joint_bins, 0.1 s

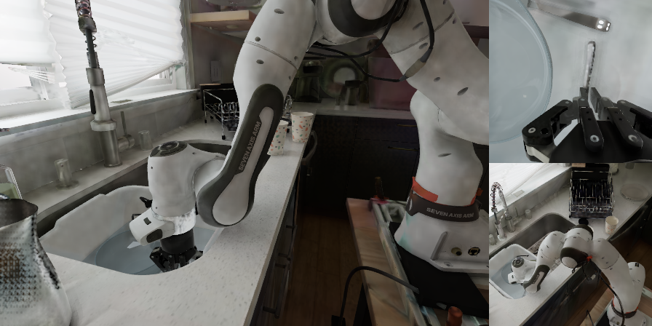R joints 16 41 4 -112 -15 156 -68, 571 208 -186, 5 -4 -100, -98 -18 -5, 9. Camera 296 625 305, 25 -90 -37, -96 -26 0

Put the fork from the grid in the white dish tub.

128 128 128 128 128 128 128 116
